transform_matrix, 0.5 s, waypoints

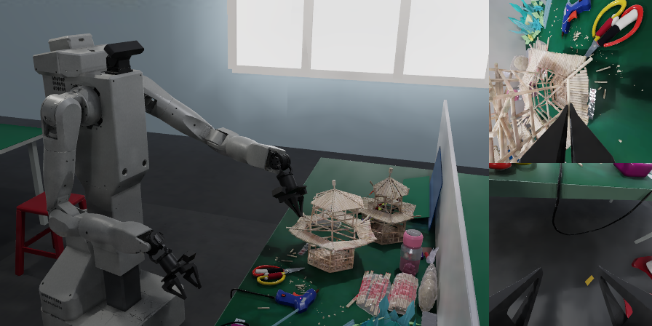R 604 -267 -41, 78 -5 -62, 3 -99 11, 89. L 844 84 160, 56 -32 -76, -82 -9 -57, 3. Base. Camera 1471 -1400 941, -47 81 -34, 87 50 0
right matrix: 0.624 0.031 0.781 0.604 0.107 -0.993 -0.047 -0.267 0.774 0.112 -0.623 -0.041; gripper: 0.089
left matrix: -0.108 -0.819 0.563 0.844 -0.944 -0.092 -0.317 0.084 0.311 -0.566 -0.764 0.160; gripper: 0.003
base: 0.000 0.000 0.000

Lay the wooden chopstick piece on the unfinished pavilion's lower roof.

right matrix: 0.624 0.031 0.781 0.604 0.107 -0.993 -0.046 -0.267 0.774 0.112 -0.623 -0.041
left matrix: -0.115 -0.813 0.571 0.847 -0.944 -0.090 -0.318 0.082 0.310 -0.575 -0.757 0.157; gripper: 0.001
